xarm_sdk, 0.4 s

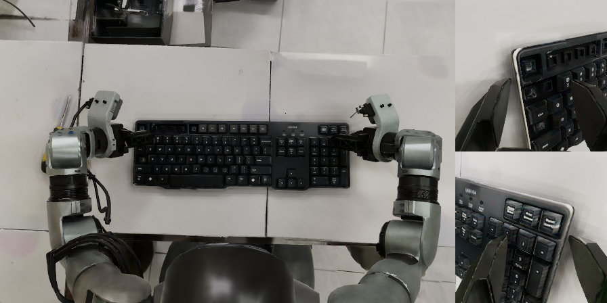R 267 -208 27, 18 55 -82, 19 -84 -51, 50. L 259 199 26, 22 -53 -82, -14 -85 52, 51. Camera 164 13 878, 8 1 -100, 4 -100 -1
right.set_servo_cartesian([267.2, -208.0, 26.7, -147.8, -15.0, 3.8])
right.set_gripper_position(519)
left.set_servo_cartesian([258.5, 199.3, 25.9, 147.7, -15.0, 0.0])
left.set_gripper_position(528)

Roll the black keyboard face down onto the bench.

right.set_servo_cartesian([269.1, -187.2, 39.8, -145.1, -20.1, 3.5])
left.set_servo_cartesian([258.8, 180.3, 41.1, 145.9, -19.9, -0.7])
left.set_gripper_position(524)
